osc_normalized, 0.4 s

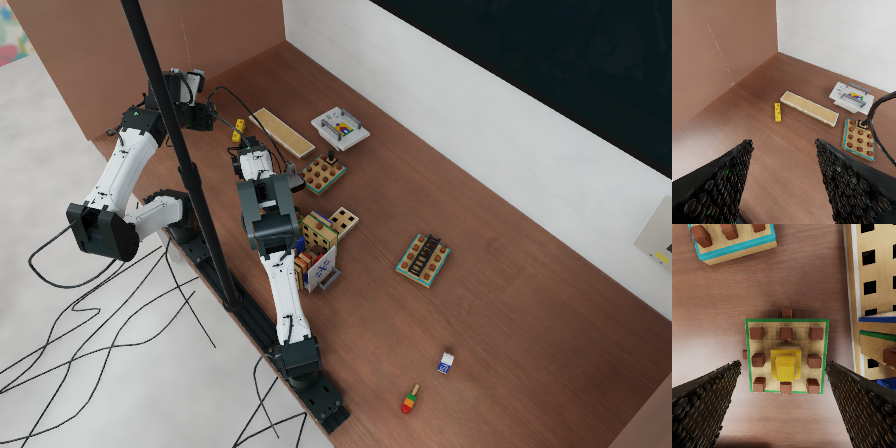R 225 138 60, 27 2 -96, -5 -100 -4, 89. L 189 379 268, 68 47 -55, 57 -82 0, 67. Camera -168 -549 1070, 38 44 -81, 76 -65 0

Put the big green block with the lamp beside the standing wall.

[-0.001, 0.000, -0.005, -0.005, -0.002, 0.002, -0.98, 0.000, 0.000, 0.000, 0.000, 0.000, 0.000, -0.44]
